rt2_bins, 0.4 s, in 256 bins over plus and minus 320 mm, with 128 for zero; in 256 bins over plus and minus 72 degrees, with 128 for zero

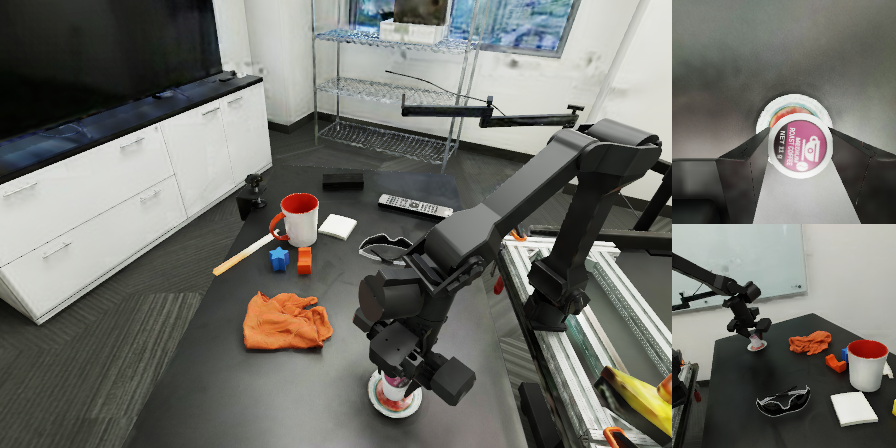R 298 176 51, 20 22 -95, 74 -67 0, 44. Camera 366 475 581, 7 -79 -61, -100 -9 0

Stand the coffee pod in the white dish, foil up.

0 128 128 127 128 128 128 139
